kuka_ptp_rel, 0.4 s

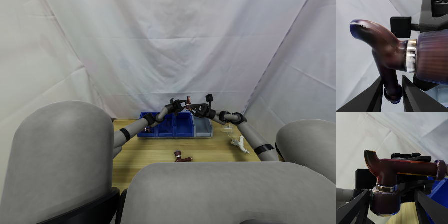R joints 5 38 -3 -110 73 45 -59, 478 -72 223, 21 95 25, 60 8 -80, 56. L joints -20 30 -43 -87 -4 -39 -15, 525 -58 214, 35 -93 9, -71 -33 -63, 23. Torso joints 630. Base. Camera 66 58 617, 69 0 -72, -1 -100 -1

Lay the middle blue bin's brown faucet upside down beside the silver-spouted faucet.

R: PTP_REL {A1 -0.03, A2 -0.26, A3 -0.04, A4 -0.44, A5 0.01, A6 0.31, A7 0.16}
R: GRIP(57.6)
L: GRIP(0.0)
